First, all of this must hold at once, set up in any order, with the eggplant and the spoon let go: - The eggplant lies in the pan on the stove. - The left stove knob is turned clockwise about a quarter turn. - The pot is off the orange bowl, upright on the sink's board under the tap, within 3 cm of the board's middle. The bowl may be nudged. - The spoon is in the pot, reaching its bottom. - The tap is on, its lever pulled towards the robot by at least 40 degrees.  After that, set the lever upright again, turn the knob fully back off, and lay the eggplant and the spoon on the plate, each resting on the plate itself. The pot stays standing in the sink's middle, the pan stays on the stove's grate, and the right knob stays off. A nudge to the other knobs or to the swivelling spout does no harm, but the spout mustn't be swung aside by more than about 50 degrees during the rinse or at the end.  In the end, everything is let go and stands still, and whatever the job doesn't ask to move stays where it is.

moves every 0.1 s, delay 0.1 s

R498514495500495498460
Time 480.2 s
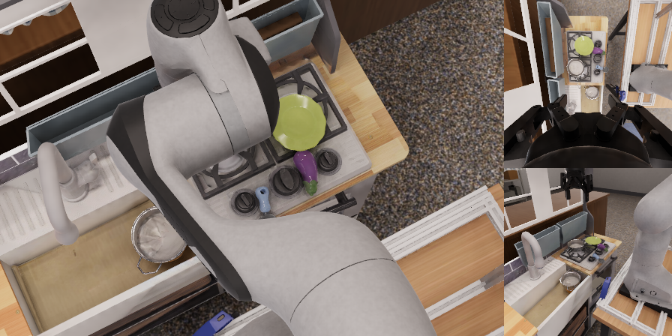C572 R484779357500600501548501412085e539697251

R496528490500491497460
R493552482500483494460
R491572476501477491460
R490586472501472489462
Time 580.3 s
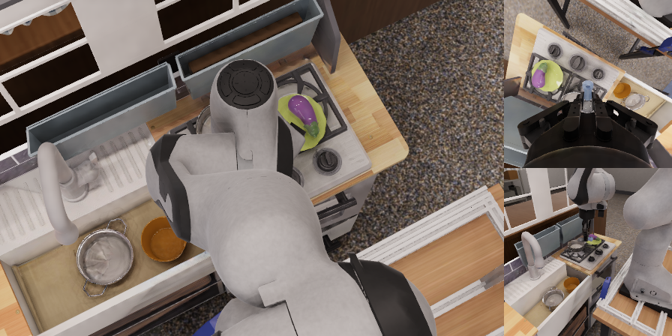C572 R498827362497600505441502419016e514690272

R548516553502515506490
R540523548502514507490
R524522535501508505490
R511517524500504504490
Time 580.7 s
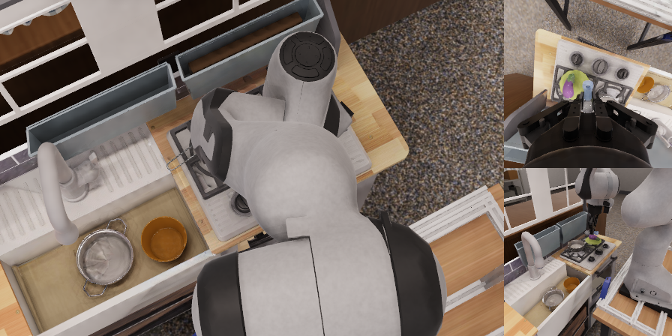C572 R513829375494599509428502431016e516689284

R502511516
R498506512
R499503511
R499502510
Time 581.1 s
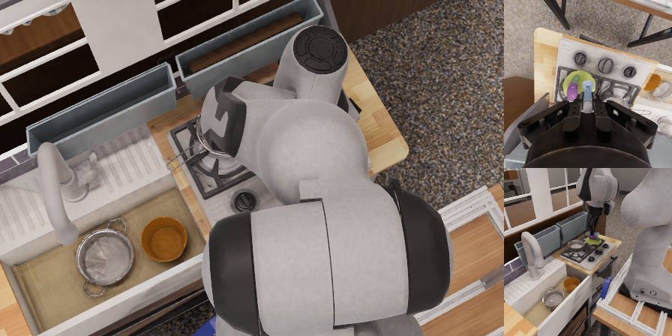C572 R515832377493599509426500433016e518689292

R499502508
R500503506
R500502503
hold
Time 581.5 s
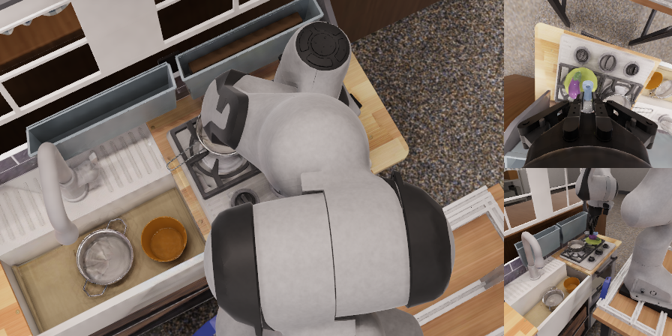C572 R515832380492599509426500432016e518689293

hold
hold
hold
hold
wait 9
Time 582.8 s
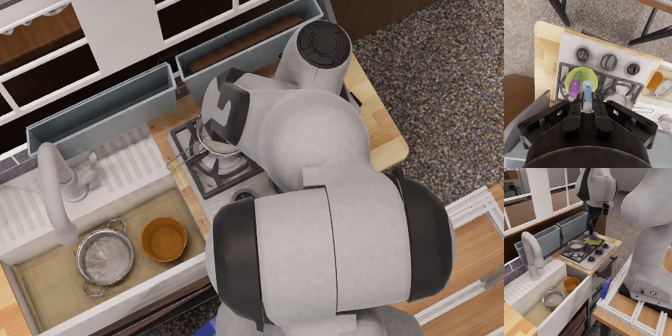C572 R515833380491599509426500432016e518689294

hold
R500501498
R500501498
R500501498
hold
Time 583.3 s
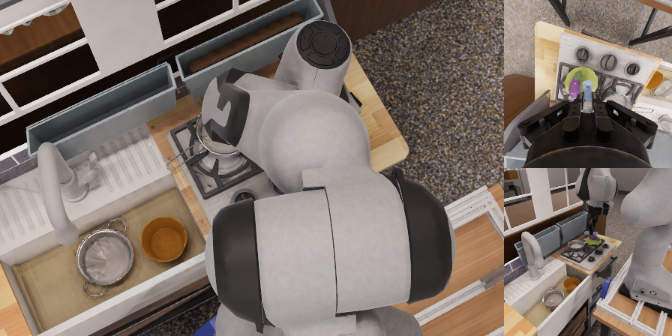C572 R515833380491599509426500432016e518689294

hold
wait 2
R500509499503503503490
R501517497505504505490
R502522496505504505490
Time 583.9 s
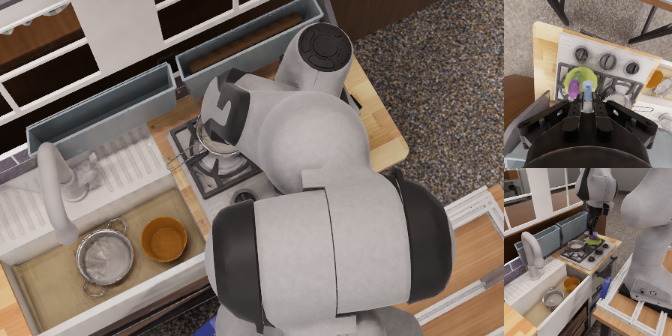C572 R514833380490599511425500434016e518689294

R503525496503502503490
R503524499502501502490
R502522502
R502520503501499501490
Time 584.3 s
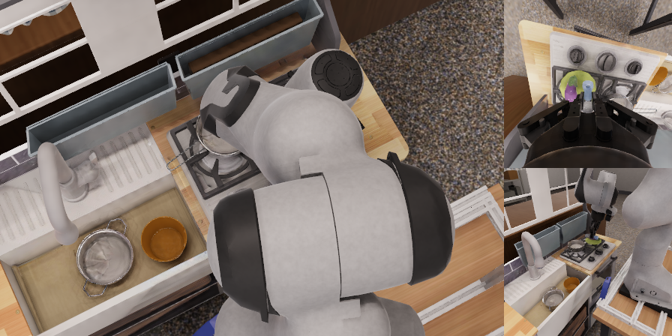C572 R515838377486598516422499438016e518690298

R501515506
R500514508
R500514509
R499515509
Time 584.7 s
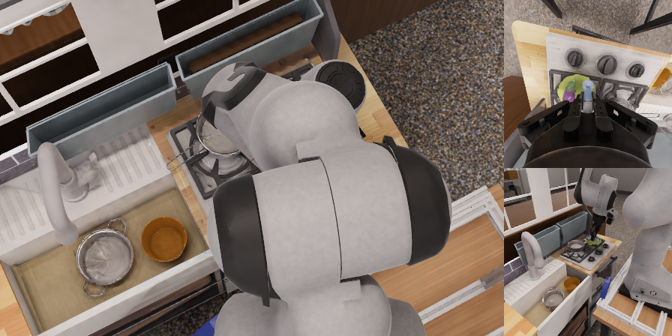C572 R515841376485597517422498438016e518691302

R499515508
R499512508
R498510508
R498508508
